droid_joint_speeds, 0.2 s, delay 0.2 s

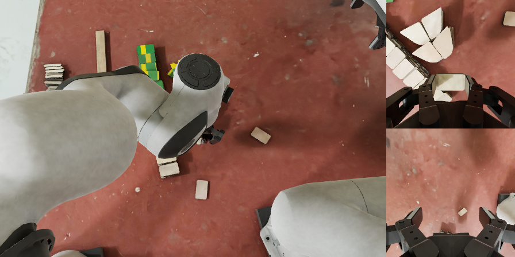R joints -8 -37 -14 -145 -9 107 29, 323 -427 357, -2 0 -100, -100 -1 2, 85. L joints -66 5 11 -147 -1 151 -57, 263 -84 108, 0 2 -100, -67 -74 -2, 44. Camera 6 -21 966, 30 -7 -95, -23 -97 0

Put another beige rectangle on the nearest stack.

[0.00, 0.00, 0.00, 0.00, 0.00, 0.00, 0.00, 0.00, 0.02, -0.08, -0.01, -0.34, 0.01, 0.26, -0.69, 0.96]
